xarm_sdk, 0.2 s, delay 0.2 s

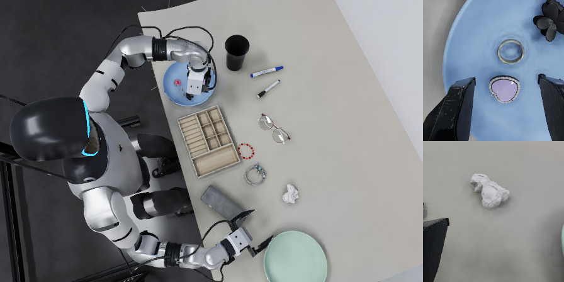R 373 -282 88, 94 29 -21, 32 -94 13, 83. L 315 221 64, 0 -4 -100, -91 41 -2, 40. Camera 241 -213 913, 7 25 -97, 97 -26 0
right.set_servo_cartesian([372.7, -282.1, 88.1, 147.2, -75.8, 50.8])
right.set_gripper_position(850)
left.set_servo_cartesian([314.9, 221.1, 64.1, -179.1, -2.0, -113.9])
left.set_gripper_position(414)

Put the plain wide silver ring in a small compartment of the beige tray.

left.set_servo_cartesian([315.5, 223.1, 56.6, -180.4, -0.3, -117.1])
left.set_gripper_position(408)
